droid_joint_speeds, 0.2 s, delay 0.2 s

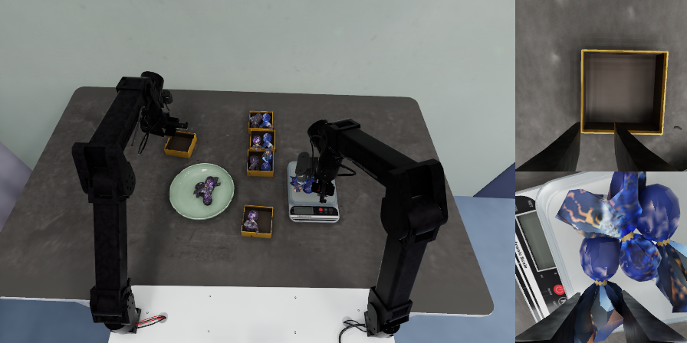R joints 19 109 84 -64 1 -58, 344 -195 65, -2 -1 -100, 97 -24 -2, 31. L joints -1 136 131 -69 2 7, 526 285 86, 23 -3 -97, -16 -99 -1, 26. Camera -105 -11 827, 55 0 -83, 1 -100 0

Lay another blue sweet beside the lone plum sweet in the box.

[0.00, 0.00, -0.06, 0.06, 0.00, 0.00, 0.64, 0.03, 0.33, 0.61, -0.33, -0.02, 0.04, 0.72]
